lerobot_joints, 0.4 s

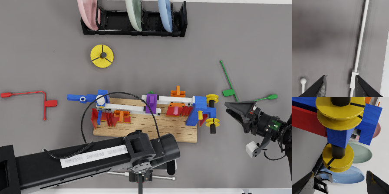R joints -29 69 36 -23 -74 -159, 286 -263 163, 58 76 -31, 1 38 93, 49. L joints -70 102 77 -59 -4 19, 137 -9 78, 9 -4 -100, -100 -3 -9, 25. Camera -5 9 853, 42 -4 -91, 0 -100 4
{"right_j1.pos": -29.2, "right_j2.pos": 68.7, "right_j3.pos": 35.6, "right_j4.pos": -22.8, "right_j5.pos": -73.9, "right_j6.pos": -159.4, "right_grip.pos": 57, "left_j1.pos": -69.9, "left_j2.pos": 102.2, "left_j3.pos": 76.8, "left_j4.pos": -59.5, "left_j5.pos": -4.4, "left_j6.pos": 19.3, "left_grip.pos": 29}

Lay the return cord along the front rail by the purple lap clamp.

{"right_j1.pos": -29.2, "right_j2.pos": 68.7, "right_j3.pos": 35.6, "right_j4.pos": -22.8, "right_j5.pos": -73.9, "right_j6.pos": -159.4, "right_grip.pos": 57, "left_j1.pos": -69.4, "left_j2.pos": 101.5, "left_j3.pos": 74.1, "left_j4.pos": -60.3, "left_j5.pos": -1.7, "left_j6.pos": 23.9, "left_grip.pos": 29}
